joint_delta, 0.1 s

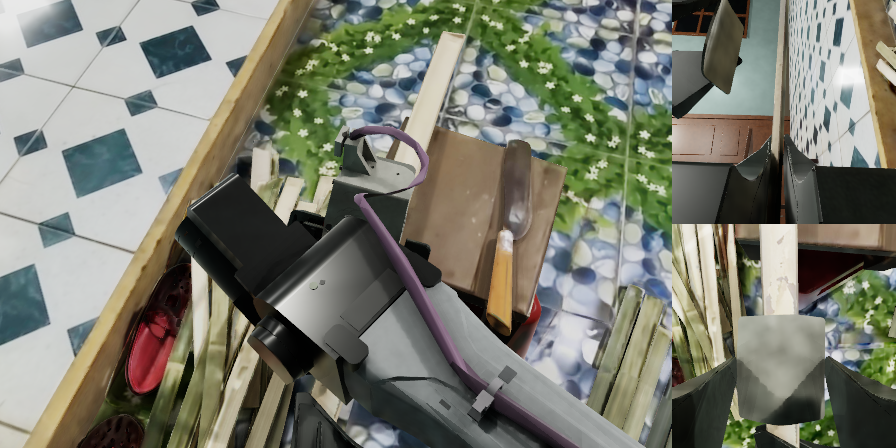R joints 39 96 88 -64 37 59, 321 -27 98, 56 -31 -77, -45 -89 3, 65. L joints -67 92 9 78 -60 83, 247 21 45, 99 -14 -5, -5 -4 -100, 6. Camera 106 16 602, 52 -7 -85, -13 -99 0

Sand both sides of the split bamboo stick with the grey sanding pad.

R447506508531506464486 L522541488550525445494
